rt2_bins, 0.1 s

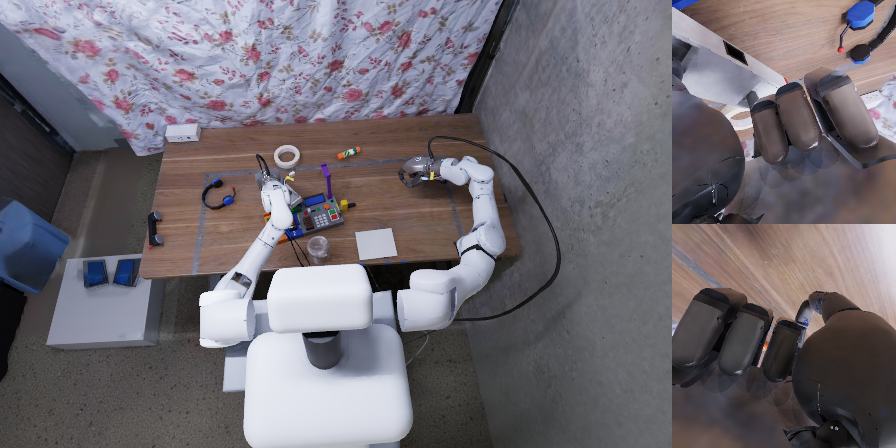R 615 -323 94, -5 16 -99, -96 -27 0, 0, tips -38 -151 229, -39 -159 232, -20 -140 138, -1 -142 133, 16 -149 128. L 607 168 114, -3 2 -100, 74 67 -1, 65, tips -93 126 214, -96 208 218, -43 152 124, -25 150 119, -8 162 112. Camera -192 -21 1305, 47 -1 -88, -6 -100 -1

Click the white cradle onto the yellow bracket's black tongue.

0 128 128 128 128 128 128 255 128 128 128 128 128 128 128 128 128 128 128 128 128 128 128 121 123 129 128 128 126 197 128 128 128 128 128 128 128 128 128 128 128 128 128 128 128
